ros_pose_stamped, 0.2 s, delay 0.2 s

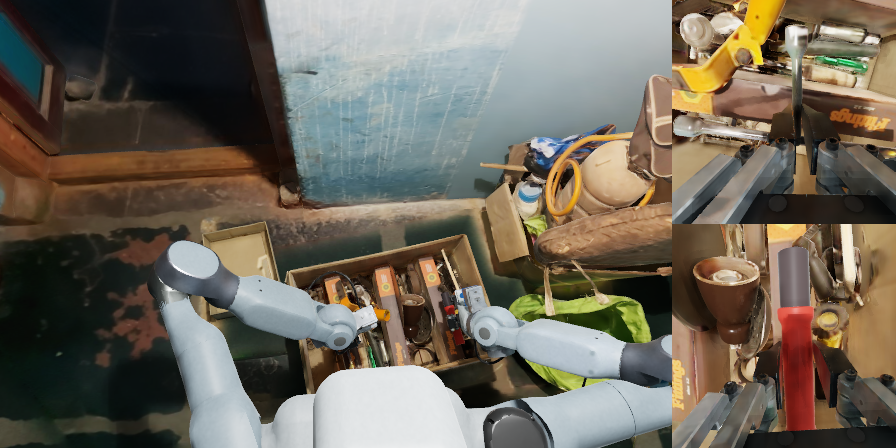R 277 -285 229, 24 5 -97, 16 -99 -1, 25. L 254 2 218, 8 -15 -99, -95 -33 -3, 7. Camera 80 41 1537, 36 -1 -93, -6 -100 -1
right_pose: {position: {x: 0.2773, y: -0.2852, z: 0.2294}, orientation: {x: -0.989, y: -0.081, z: -0.125, w: 0.017}}
right_gripper: {position: 0.0250}
left_pose: {position: {x: 0.2537, y: 0.0019, z: 0.2177}, orientation: {x: 0.811, y: -0.580, z: 0.074, w: 0.037}}
left_gripper: {position: 0.0072}

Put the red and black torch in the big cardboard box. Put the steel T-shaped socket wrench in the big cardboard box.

right_pose: {position: {x: 0.2778, y: -0.2813, z: 0.2010}, orientation: {x: -0.989, y: -0.081, z: -0.126, w: 0.019}}
right_gripper: {position: 0.0000}
left_pose: {position: {x: 0.2563, y: 0.0011, z: 0.1894}, orientation: {x: 0.811, y: -0.579, z: 0.075, w: 0.037}}
left_gripper: {position: 0.0000}
